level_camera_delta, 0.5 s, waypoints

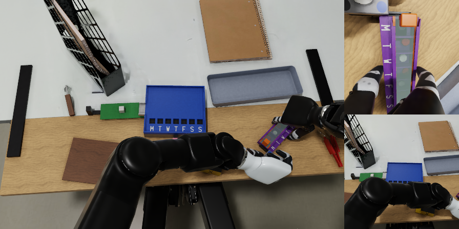R 318 878 366, -13 98 12, -70 -17 69, 50, tips 10 35 210, 15 98 204, -3 54 137, -25 64 135, -47 75 135. L 278 873 263, 42 82 39, 70 -2 -71, 50, tips 6 39 185, 15 140 185, 25 88 133, 47 95 126, 69 106 120. Camera 891, 0 91 42, 100 0 0

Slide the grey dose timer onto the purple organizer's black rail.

R500500498498501499485t500500500i500501500 L488500514500498502486t500499499i500501500r500500500
